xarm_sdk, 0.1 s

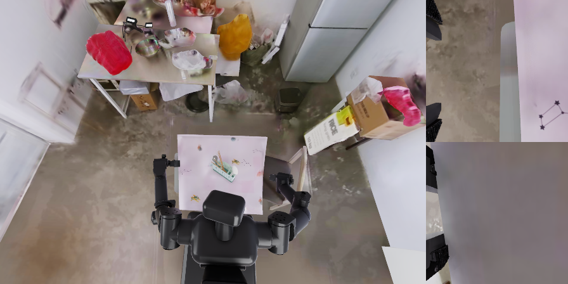R 372 -584 396, 10 -49 -86, 95 -20 23, 51. L 453 465 528, 24 20 -95, -96 -6 -26, 82. Camera 30 36 1889, 43 3 -90, 4 -100 -1
right.set_servo_cartesian([372.5, -583.8, 395.5, 165.2, 26.6, 71.6])
right.set_gripper_position(525)
left.set_servo_cartesian([452.7, 465.2, 527.7, -164.8, 10.0, -83.8])
left.set_gripper_position(850)

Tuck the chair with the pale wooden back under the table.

right.set_servo_cartesian([396.7, -526.9, 388.8, 166.2, 22.8, 75.4])
right.set_gripper_position(522)
left.set_servo_cartesian([453.0, 465.2, 528.0, -164.8, 10.1, -83.8])
